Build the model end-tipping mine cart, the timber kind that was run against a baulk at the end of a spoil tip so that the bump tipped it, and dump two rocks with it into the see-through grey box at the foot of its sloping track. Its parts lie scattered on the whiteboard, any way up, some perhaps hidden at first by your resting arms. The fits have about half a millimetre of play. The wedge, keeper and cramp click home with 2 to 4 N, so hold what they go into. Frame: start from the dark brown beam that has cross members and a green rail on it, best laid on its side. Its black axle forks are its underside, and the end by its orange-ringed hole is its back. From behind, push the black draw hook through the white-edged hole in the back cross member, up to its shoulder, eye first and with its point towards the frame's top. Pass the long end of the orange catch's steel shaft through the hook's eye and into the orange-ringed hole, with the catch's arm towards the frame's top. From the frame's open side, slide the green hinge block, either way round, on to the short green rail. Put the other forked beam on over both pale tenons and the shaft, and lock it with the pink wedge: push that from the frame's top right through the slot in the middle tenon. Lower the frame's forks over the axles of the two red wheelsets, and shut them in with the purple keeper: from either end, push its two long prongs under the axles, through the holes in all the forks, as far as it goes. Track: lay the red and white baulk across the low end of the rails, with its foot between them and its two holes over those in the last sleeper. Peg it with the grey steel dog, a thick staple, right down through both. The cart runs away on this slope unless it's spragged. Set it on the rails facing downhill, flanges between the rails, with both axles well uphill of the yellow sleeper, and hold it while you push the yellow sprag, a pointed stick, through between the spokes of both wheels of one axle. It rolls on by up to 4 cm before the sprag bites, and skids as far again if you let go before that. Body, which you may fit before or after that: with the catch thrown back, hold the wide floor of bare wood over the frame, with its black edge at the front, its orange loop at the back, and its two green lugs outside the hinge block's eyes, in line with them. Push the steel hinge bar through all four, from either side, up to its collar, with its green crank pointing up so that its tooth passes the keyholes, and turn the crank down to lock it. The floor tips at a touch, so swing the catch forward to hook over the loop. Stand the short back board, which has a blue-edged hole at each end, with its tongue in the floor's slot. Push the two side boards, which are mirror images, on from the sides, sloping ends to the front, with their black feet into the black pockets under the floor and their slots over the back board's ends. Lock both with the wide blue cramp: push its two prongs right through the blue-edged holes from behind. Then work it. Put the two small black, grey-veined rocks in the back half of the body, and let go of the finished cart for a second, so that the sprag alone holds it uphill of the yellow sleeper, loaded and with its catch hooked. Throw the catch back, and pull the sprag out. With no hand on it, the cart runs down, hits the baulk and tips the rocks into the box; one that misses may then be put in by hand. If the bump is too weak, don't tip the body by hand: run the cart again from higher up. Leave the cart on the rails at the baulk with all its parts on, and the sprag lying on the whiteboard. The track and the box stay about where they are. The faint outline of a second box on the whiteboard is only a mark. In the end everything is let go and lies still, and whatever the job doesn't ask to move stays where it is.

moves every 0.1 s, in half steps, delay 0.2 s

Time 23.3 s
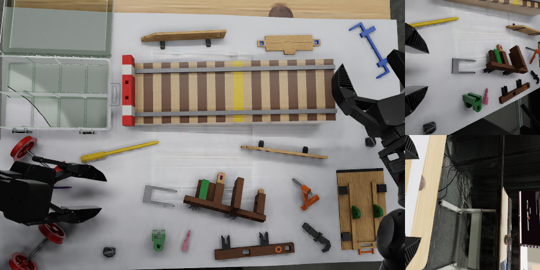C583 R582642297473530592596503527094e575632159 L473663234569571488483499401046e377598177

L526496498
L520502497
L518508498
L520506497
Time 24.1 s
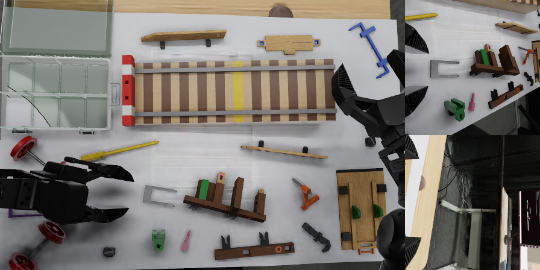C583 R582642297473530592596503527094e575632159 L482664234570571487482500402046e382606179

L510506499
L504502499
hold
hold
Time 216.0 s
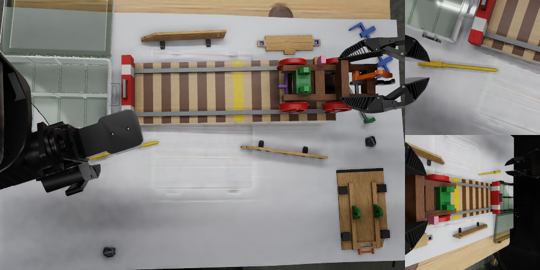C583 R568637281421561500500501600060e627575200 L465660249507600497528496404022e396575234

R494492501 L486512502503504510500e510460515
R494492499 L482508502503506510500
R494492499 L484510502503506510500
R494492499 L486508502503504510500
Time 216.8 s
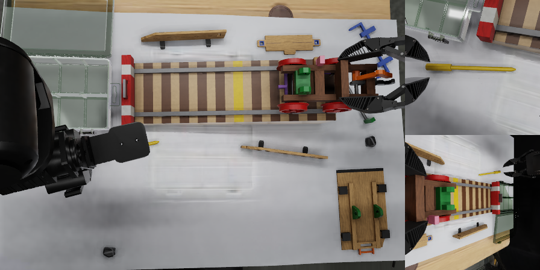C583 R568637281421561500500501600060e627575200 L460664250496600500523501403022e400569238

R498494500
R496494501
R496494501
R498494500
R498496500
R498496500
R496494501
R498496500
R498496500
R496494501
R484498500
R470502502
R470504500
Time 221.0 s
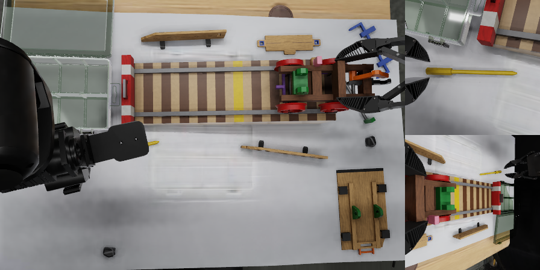C583 R568638281421561500500500600060e627576200 L460667250496600501521502402022e401567239

L498514498e507472507
L492512503
L496516499
L500516498
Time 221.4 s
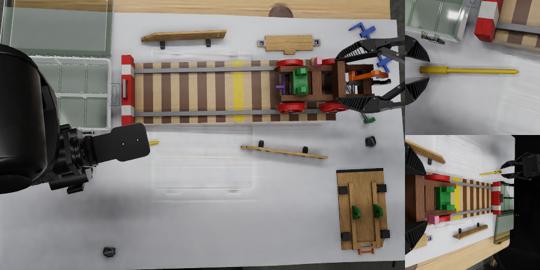C583 R568639281421561500500500600060e627576200 L460669250496600501522502402022e402566240

L498516498e507492505
L498512498e507486505
L494506503
L498506502
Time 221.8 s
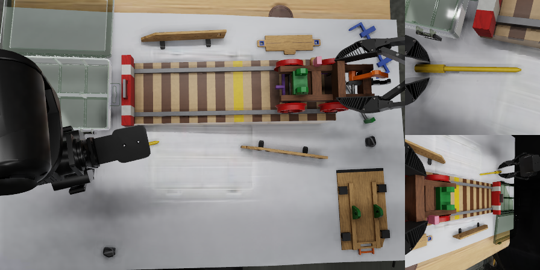C583 R568639281421561500500500600060e627576200 L460672250496600500521501402022e403566240

L500504500500500500478
L500502500500500500478
L498502500500500500485
L498502498500500500489
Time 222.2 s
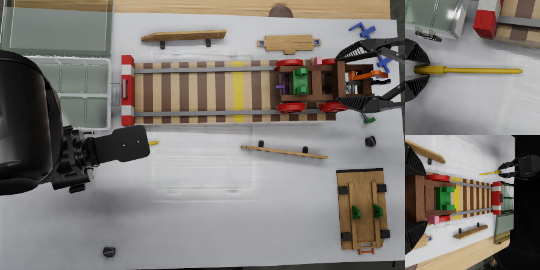C583 R568639281421561500500500600060e627576200 L460672250496600501521502402011e403565240

L498502498500500500489
L498502498500498500489
hold
hold
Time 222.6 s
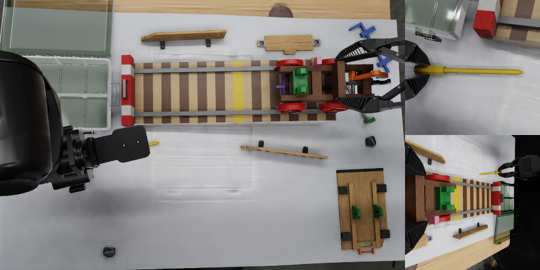C583 R568639281421561500500500600060e627576200 L460672250496600501521502402011e403565240

hold
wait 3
L500488498
L500474498
L512450511503494494490
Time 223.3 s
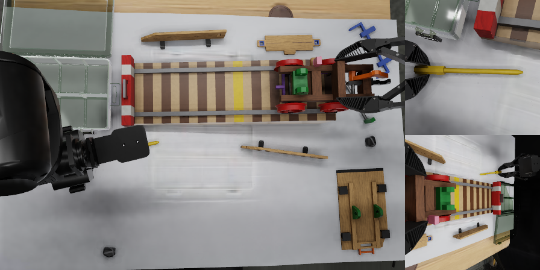C583 R568639281421561500500500600060e627576200 L460672249496600500522501403011e402564240

L523436519508488487490
L537442521511480480490
L547456518511476476490
L552468513509474475490
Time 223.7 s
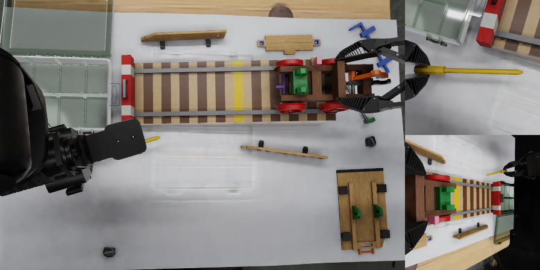C583 R568639281421561500500500600060e627576200 L464662251504600504531502405011e399562237

L556474510508472473490
L561480504504472473490
L564482497502474473490
L568482495500474472490
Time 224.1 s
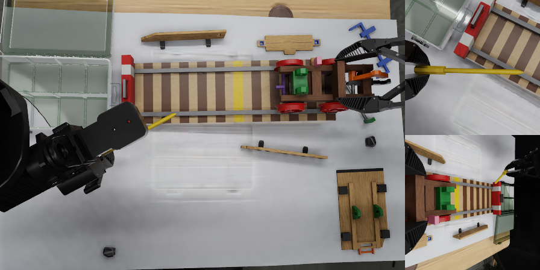C583 R568639281421561500500500600060e627576200 L475657253520597511551499414011e393563233

L569484490496474470490
L571486488494476473490
L573486486492476473490
L549490489496486482490
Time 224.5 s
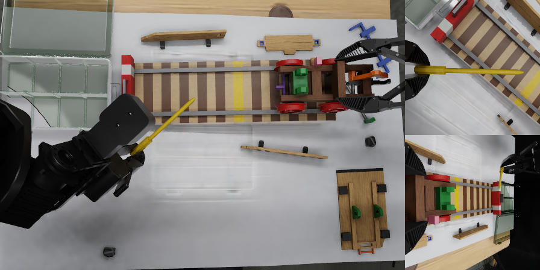C583 R568639281421561500500500600060e627576200 L489654252537592515565486425011e391568231

L546492486494488485490
L565488485491482479490
L552492485492486483490e508536499
L552492483490488483490e510540499
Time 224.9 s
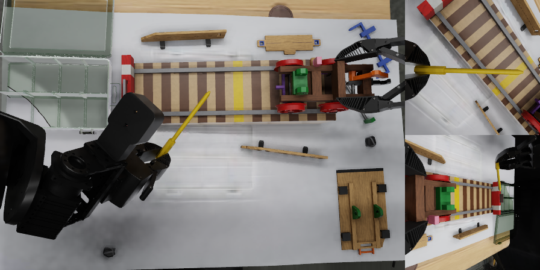C583 R568639281421561500500500600060e627576200 L500653250547587516572473436011e392573230

L566490481485484480490
L554492482488488484490
L552492483488488484490
L564490481485484480490
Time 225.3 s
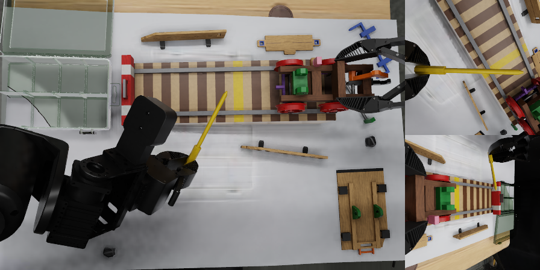C583 R568639281421561500500500600060e627576200 L511652246556582514573459446011e395581231

L558492478486488484490
L557492476484488486490
L566490479481486482490
L554494480484490486490
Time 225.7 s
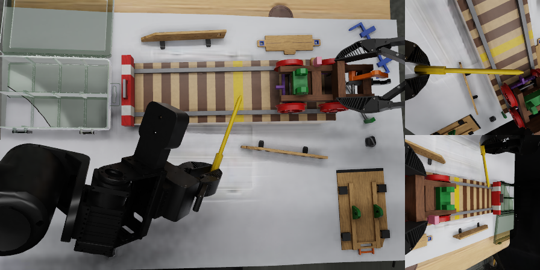C583 R568639281421561500500500600060e627576200 L522650243563577511573446459011e399588232

L554494480484488486490e527546494
L566490479480486485490e535554493
L555496474482490486490
L548494483484490488490
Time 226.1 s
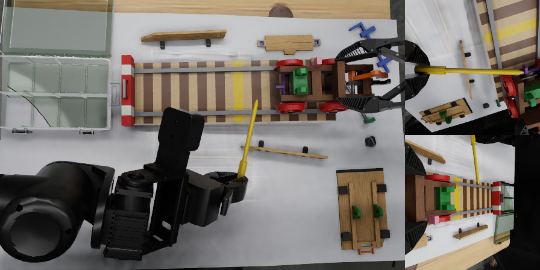C583 R568639281421561500500500600060e627576200 L534650237570571507570434474011e405595232

L548494483482490488490
L546494484484492490490
L537496489487492492490
L529496494489494493490
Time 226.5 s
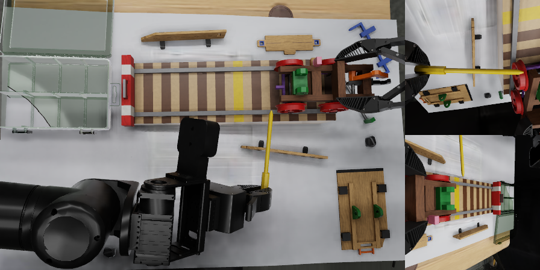C583 R568639281421561500500500600060e627576200 L543650234574567504567427487011e411603231

L526498498491496495490
L523498503493496495490
L519498503495496495490
L518498502495496495490
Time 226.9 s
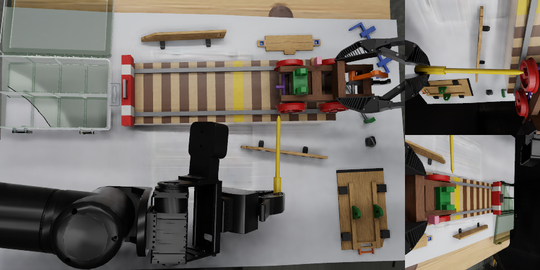C583 R568639281421561500500500600060e627576200 L548650232576565502565424495011e415606230

L518496502494496497490
L518496502494498497490
L513496504
L506496503e503510494
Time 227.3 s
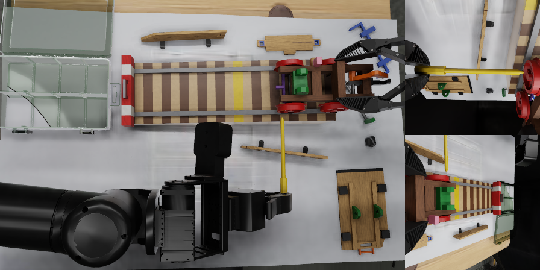C583 R568639281421561500500500600060e627576200 L551650232578563500563422500011e417608230

L505496503e501508494
L505496503
L503494504
L503494504
